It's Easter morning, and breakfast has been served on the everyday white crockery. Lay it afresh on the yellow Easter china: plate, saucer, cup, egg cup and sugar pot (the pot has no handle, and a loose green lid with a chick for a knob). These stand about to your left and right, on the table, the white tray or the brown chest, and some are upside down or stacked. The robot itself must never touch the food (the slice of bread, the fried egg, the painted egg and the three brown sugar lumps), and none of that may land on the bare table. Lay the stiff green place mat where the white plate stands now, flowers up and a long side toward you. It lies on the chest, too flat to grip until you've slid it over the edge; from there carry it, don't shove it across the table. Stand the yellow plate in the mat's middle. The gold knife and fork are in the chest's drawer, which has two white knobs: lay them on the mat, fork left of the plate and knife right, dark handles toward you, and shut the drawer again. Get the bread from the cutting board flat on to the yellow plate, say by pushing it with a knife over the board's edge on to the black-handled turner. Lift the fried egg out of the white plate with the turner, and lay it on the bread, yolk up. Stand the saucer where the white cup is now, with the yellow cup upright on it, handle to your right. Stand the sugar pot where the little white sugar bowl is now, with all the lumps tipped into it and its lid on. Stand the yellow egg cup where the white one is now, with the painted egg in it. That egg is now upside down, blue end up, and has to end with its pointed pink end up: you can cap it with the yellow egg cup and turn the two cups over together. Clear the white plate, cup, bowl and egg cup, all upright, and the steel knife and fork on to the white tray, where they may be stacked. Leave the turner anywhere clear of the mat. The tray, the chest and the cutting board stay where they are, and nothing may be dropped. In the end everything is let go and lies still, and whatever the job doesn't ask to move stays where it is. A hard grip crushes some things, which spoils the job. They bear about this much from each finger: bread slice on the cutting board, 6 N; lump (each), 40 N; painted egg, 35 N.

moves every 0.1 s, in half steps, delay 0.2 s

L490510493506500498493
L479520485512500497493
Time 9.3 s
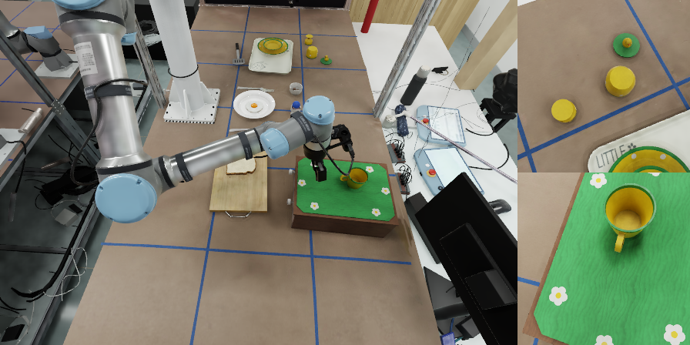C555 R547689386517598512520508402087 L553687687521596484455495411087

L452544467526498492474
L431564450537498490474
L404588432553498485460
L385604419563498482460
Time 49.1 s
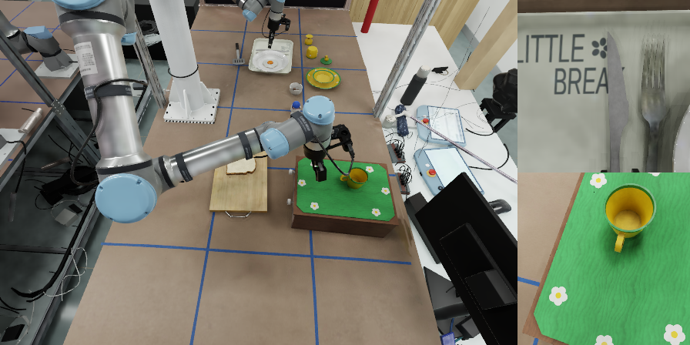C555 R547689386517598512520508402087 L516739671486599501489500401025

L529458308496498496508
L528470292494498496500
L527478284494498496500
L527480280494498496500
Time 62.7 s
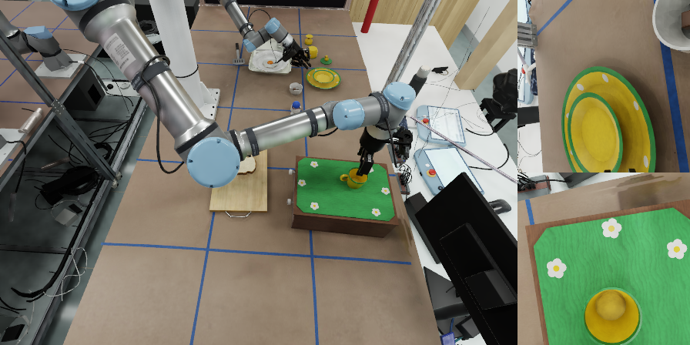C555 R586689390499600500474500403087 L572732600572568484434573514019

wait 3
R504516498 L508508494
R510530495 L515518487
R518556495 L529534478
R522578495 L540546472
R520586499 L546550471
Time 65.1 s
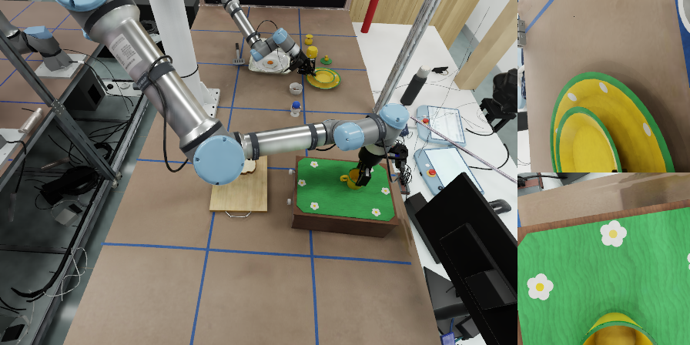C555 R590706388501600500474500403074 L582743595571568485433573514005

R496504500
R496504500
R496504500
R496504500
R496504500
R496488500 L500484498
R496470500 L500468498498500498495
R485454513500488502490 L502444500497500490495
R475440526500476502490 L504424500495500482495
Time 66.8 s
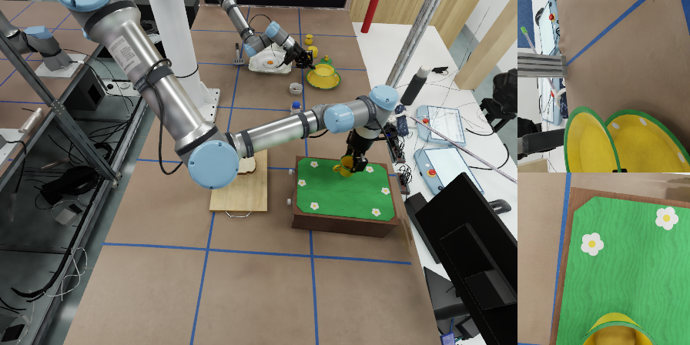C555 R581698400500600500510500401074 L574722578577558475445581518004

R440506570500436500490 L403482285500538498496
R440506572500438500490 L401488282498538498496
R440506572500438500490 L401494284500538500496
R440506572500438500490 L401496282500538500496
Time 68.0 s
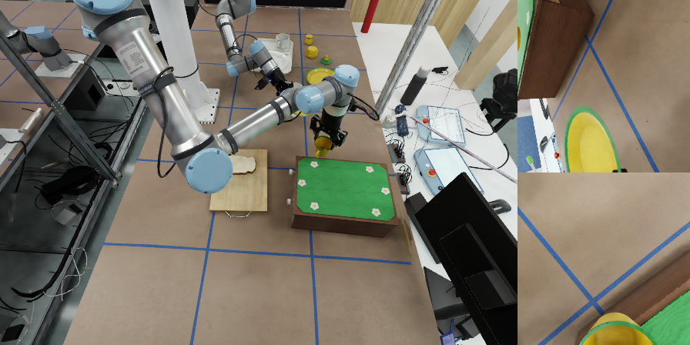C555 R560700426500600501578500438074 L539722502558558442459582541003

R466502538500464500490 L481608457500510500496
R477502523498476500490 L493594476
R487502513498486500490 L497576488
R492502506498494502490 L500560494
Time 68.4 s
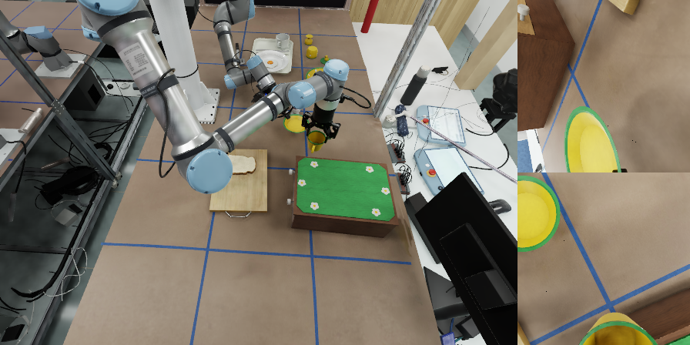C555 R555701433500600501589500454074 L535736493554558439462582543003

R496500502 L502546496
L502538498
L504524498
L504514498
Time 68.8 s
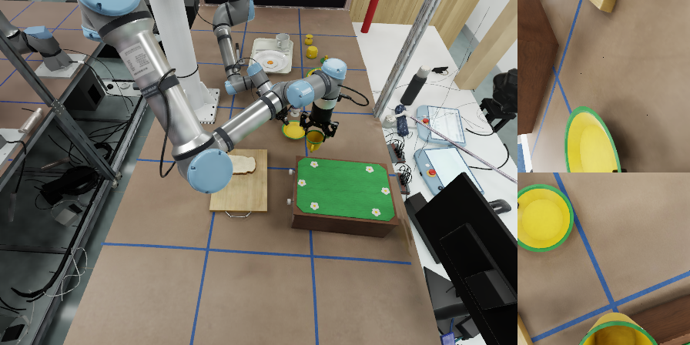C555 R554701433500600500590500456074 L534744493553558438462581544003

L504506498
L504500498
L502498498
hold
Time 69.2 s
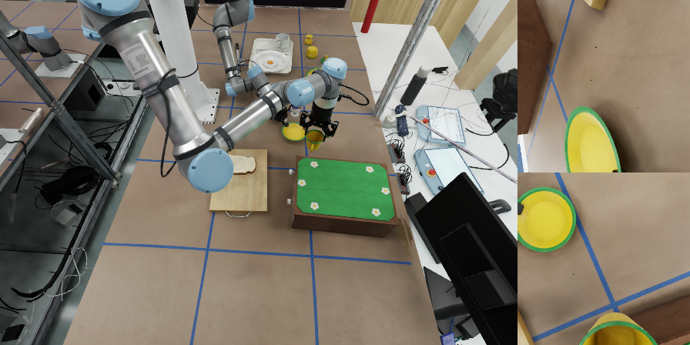C555 R554701433499600500590501456074 L535746493553558438462581544003

hold
hold
L500496500500500500514
L498492502500500500510
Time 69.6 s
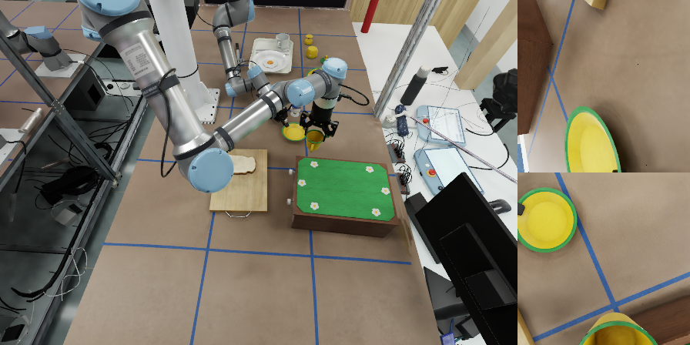C555 R554701433499600500590501456074 L535746493553558438462582543003

L491484511500500500510
L483478521500500500510
L472462538
L459448549
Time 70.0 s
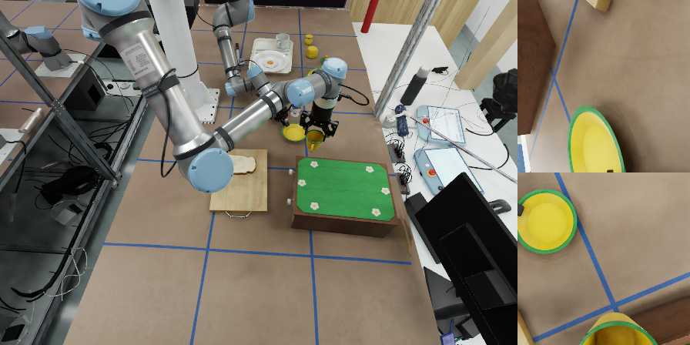C555 R554701434499600500590501456074 L534744493553558438462582543014

L455408555500498500500
L455370559500496502500
L481370591499480512540
L508378626499466522540
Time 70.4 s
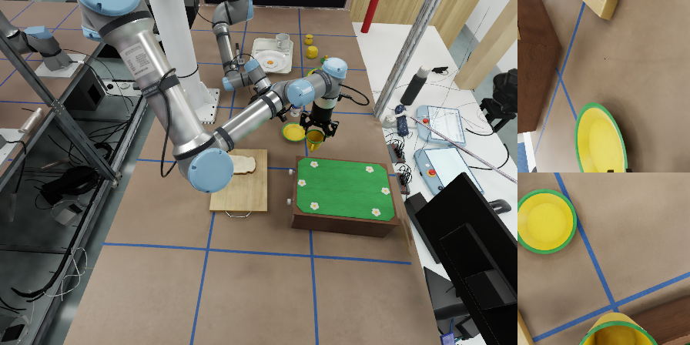C555 R554701433499600500590500456074 L530736498554557438462582543013

L536414664498452532540
L558444693498444536540
L569472710498438540540
L573488718499436542540
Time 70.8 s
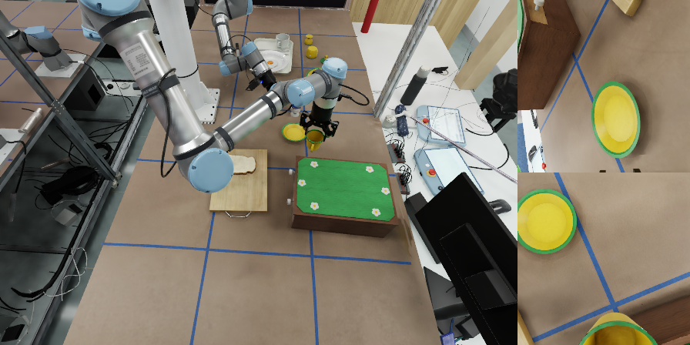C555 R554701433499600500590500456074 L531722513556562446449578536042

L576498724497434542534
L576502726497434542533
L576504726497434542521
L576506726497434542506
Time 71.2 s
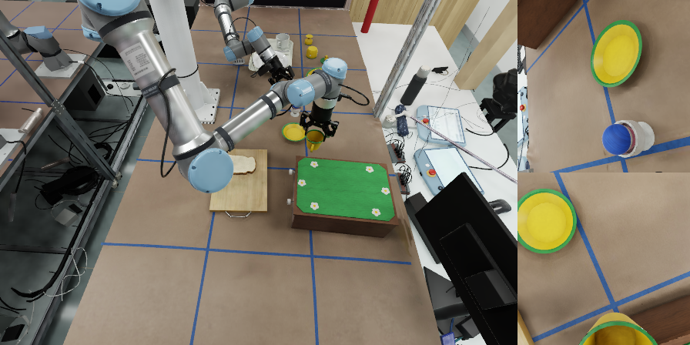C555 R554701433499600500590500456074 L540721539557572460428567519081

L576506726497434542500
L576506726497434544500
R495498518502496498490 L576504726497434544500
R490496537502494498490 L574504726499434544500
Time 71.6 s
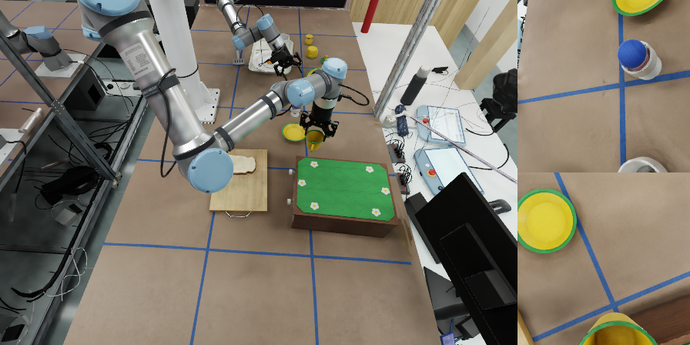C555 R554701433499600500590501456074 L550722566552581474416553497087

R482502575502490498490 L574504726499434542500
R475510610500486500490 L574504726499434542500
R472526634500482500490 L574504726497434542500
R469540648500480500490 L574506728497432544500
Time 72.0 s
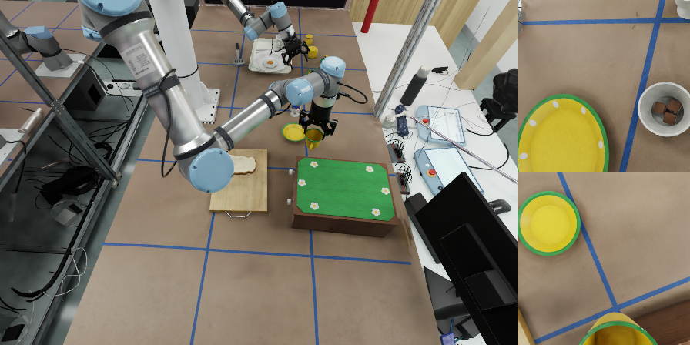C555 R553701438500600500591500458074 L559722592542590486411538473087

R467558652502480500490 L574506728497432544500
R467572652502480500490 L572506726497432544500
R467582648502480500490 L572506726497432542500
R467588646502480500490 L572504724497434542500
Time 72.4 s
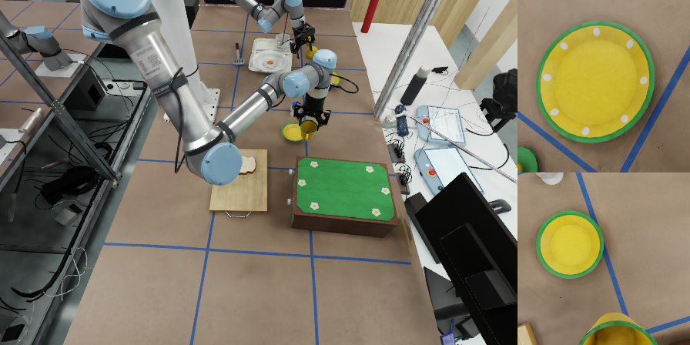C555 R549706455500600500594500466074 L568723619528596495417521448087

R469590644502482498490 L569502710496436540500
R468592642502482498490 L566502700496440538500
R473580624500484498490 L552500663498452532500
R476566604500486500490 L542500628498462526500
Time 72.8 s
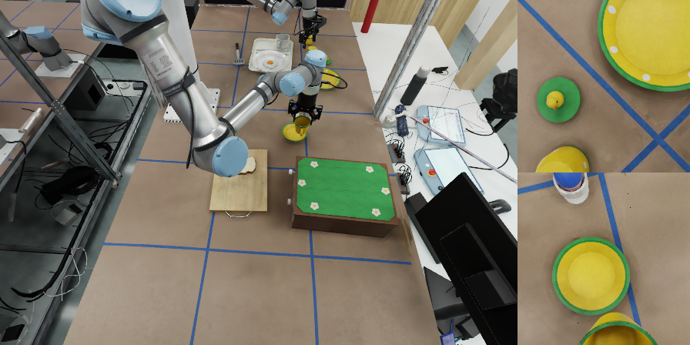C555 R545717472500600501596500474074 L577723646511599500431508428087

R484546573500490500490 L527500585499474516500
R489528547 L515500551499484510500
R494514528 L508500528500490506500
R497506516 L505500516
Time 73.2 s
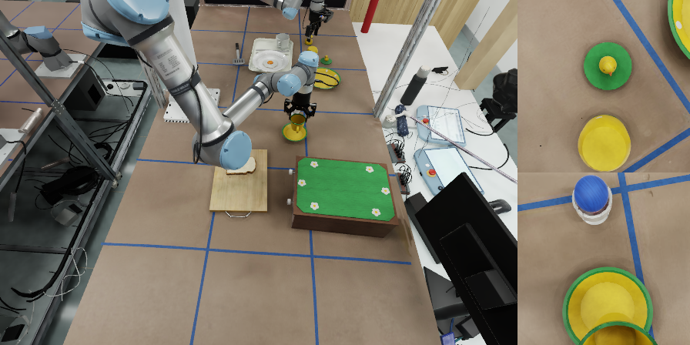C555 R543725483500600501598500479074 L581723660502600500443501418087

R497502512 L502500508
R498500508 L502500506
R498500508
R500500504
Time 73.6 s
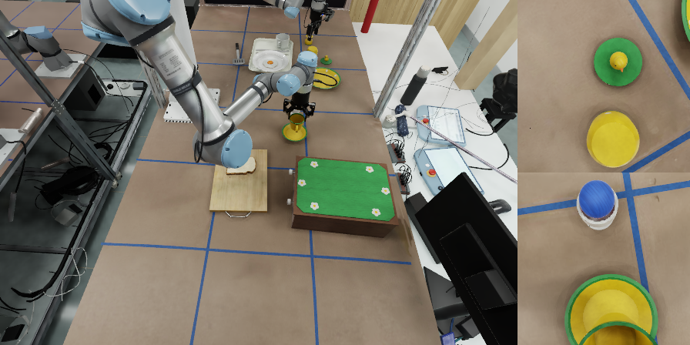C555 R543725484500600501598500479074 L582723661500600500444500417087

hold
hold
hold
hold
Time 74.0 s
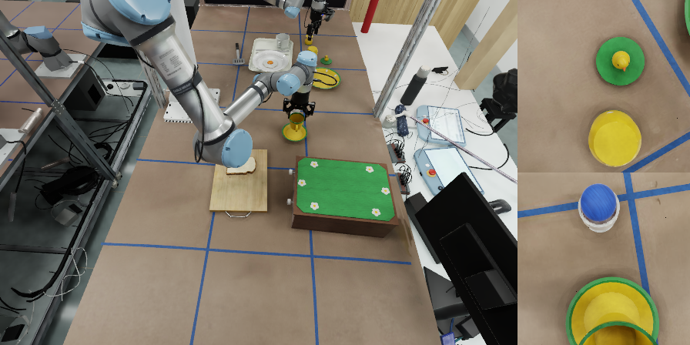C555 R543725485500600501598500480074 L582723662500600500445500417087

R498520498
R498540496
R496558496
R496572494
R496570494
R498566494
R498548494
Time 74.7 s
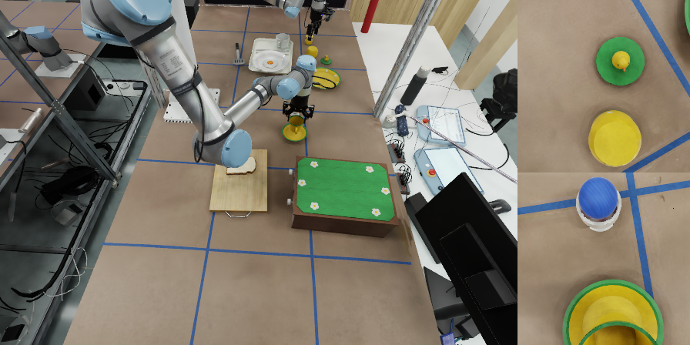C555 R542732485501600501598500480074 L582723662500600500445500417087

R498532494
R498518494
R498510496
R498506496
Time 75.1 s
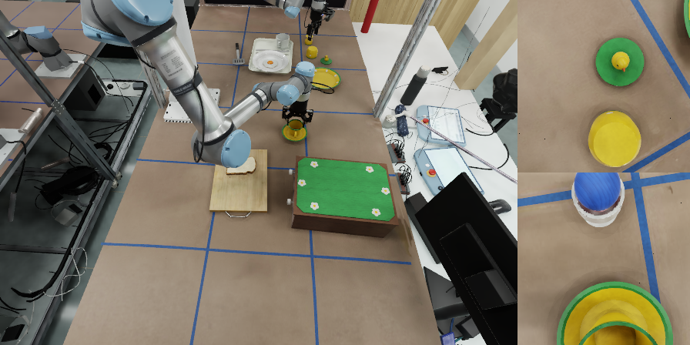C555 R542737485501600501598500480074 L582723662500600500445500417087

R498504496
R500502496
hold
hold
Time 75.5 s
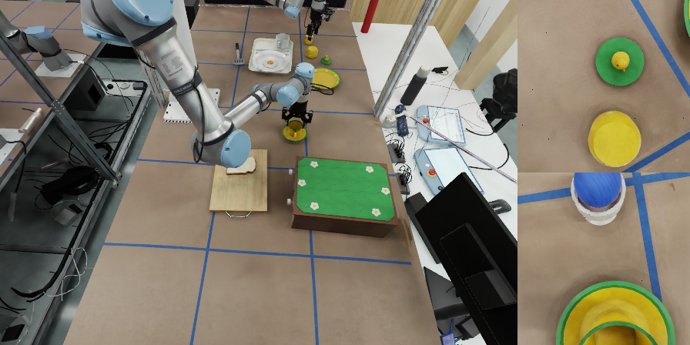C555 R542738485500600501598500480074 L582723662500600500445500417087

R500500498498500500514 L504520498
R500500498498500500514 L508540496
R500500498498500500514 L513574491
R500500498498500500514 L519600487
R500486498500500500513 L517608487
